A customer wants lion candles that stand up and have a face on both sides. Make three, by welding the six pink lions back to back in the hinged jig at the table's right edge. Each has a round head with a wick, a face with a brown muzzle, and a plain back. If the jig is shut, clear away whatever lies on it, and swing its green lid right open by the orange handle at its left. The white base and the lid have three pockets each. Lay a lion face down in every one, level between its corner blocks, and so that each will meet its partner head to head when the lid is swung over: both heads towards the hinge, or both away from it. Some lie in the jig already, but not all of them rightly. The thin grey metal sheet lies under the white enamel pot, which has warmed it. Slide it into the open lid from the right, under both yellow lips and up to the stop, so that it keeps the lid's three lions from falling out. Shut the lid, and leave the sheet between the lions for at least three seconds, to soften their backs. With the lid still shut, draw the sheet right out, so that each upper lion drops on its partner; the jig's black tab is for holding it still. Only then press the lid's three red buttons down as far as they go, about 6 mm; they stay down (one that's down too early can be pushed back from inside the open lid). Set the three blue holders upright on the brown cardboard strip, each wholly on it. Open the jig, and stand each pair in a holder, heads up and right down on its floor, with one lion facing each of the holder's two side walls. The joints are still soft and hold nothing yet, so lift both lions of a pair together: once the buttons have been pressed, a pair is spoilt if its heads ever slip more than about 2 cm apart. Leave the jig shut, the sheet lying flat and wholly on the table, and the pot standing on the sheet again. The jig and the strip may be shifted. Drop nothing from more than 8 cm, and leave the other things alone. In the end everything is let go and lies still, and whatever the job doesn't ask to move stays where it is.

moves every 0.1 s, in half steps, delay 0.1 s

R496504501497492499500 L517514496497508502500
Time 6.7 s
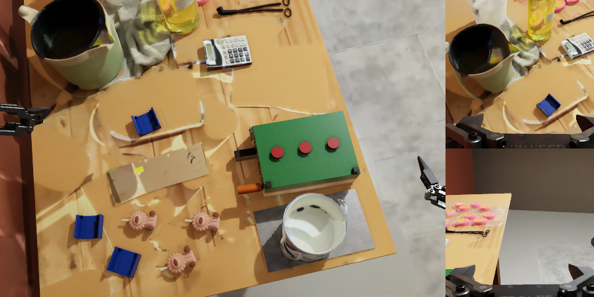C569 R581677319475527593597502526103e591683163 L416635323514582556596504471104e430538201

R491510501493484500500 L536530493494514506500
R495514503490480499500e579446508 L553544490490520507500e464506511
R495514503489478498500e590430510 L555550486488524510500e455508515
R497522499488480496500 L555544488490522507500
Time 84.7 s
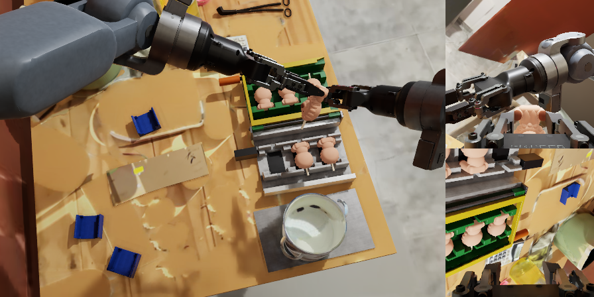C569 R525678346429555543430437465047e627600245 L526643329592535481516425436035e419569277

R517472467510500534500 L520480523495498489490
R515474464508498535500 L505496508
R515472464510496537500
R518474469510498534500
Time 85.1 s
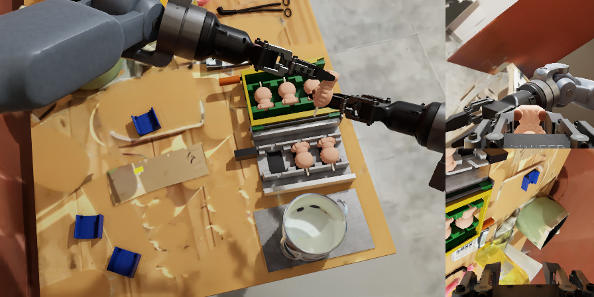C569 R527669339415528545452424457047e632609235 L529640332594529481512422438035e419572280

R519476471510498534500 Le488506500
R516474470510498534500 Le488506500
R518476469510498534500
R518474469508498535500
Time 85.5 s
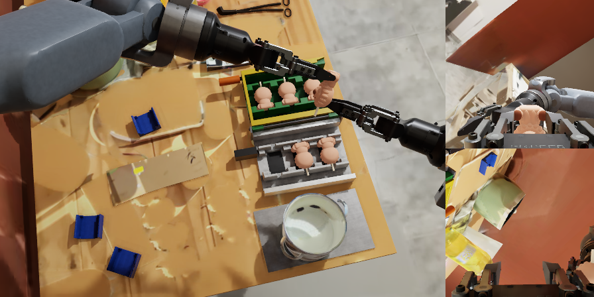C569 R530662332410501544474419448047e634614231 L530640332594528481511422438035e418573280

R518476469507498533505
R518478472508498531505
R511490483506498520500
R507494488504498514500
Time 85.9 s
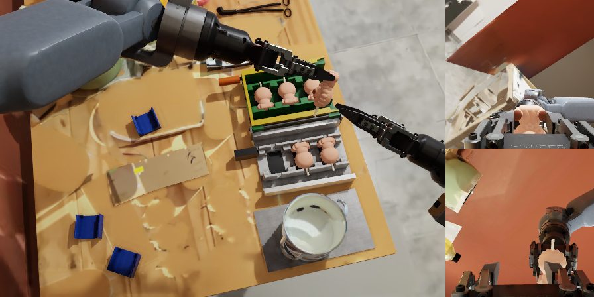C569 R533657327412479542492418443052e634617233 L529640332594529481511422438035e418573280

R507486486505498516500
R507488486505498516500
R505490490504498514500
R504494495502500511500
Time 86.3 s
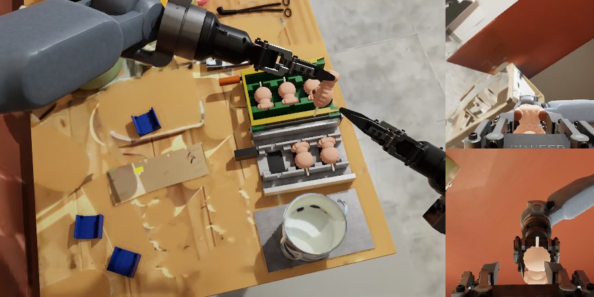C569 R535653324414468540502420440052e633618235 L529640332594529481512422438035e418573280

R502494496503500508500
R503492493503500508500
R503492493503498508500
R503492493501498509500
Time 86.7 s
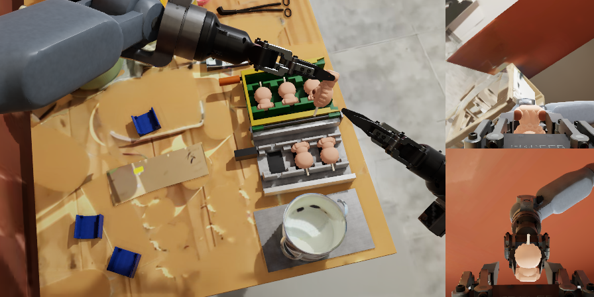C569 R535652322416462539507422438052e633619237 L529640332594529481512422438035e418573280

R502496496502500506500e501514497
Re501512494
hold
hold
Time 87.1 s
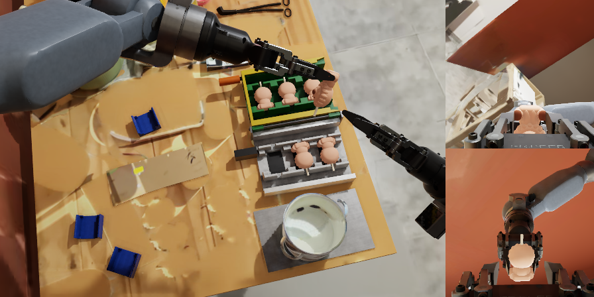C569 R535651321417459538510422438052e633621237 L529640332594529481512422438035e418573280

hold
R483490511496504498500
R467478519494506494500
R453462519495504496500
R448460519496506498500
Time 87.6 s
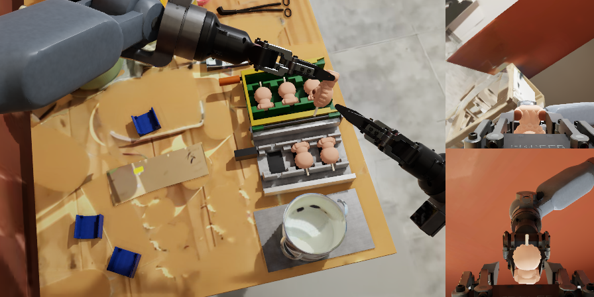C569 R530648325417464543504420441052e633620236 L529640332594529481512422438035e418573280

R455470515
R459476510
R478488507
R491494501
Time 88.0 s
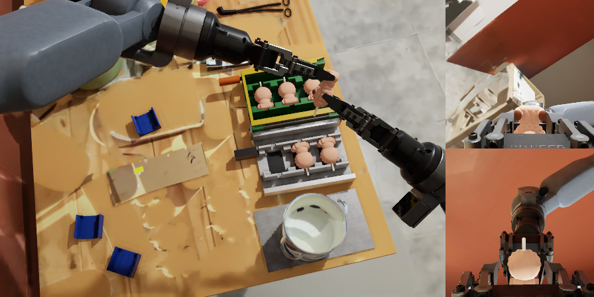C569 R523644328418464544503419441052e632619238 L529640332594529481512422438035e418573280

R498500501500498500460
R500498500500500500460
R500498500500500500460
R498500501500500500465
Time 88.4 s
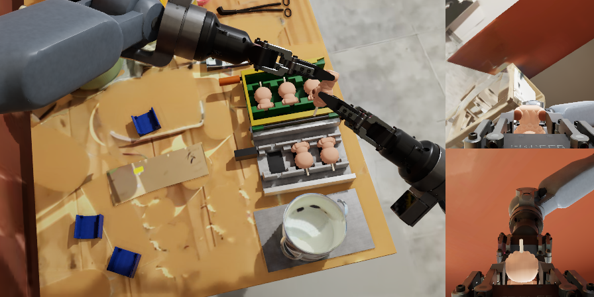C569 R523644328418464544504419441036e632619239 L529640333594529481512422438035e418573280

R498500501500500500465
R500500500500500500465
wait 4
L500500500502500499522
L500500500502500499522
L500500500500500500519
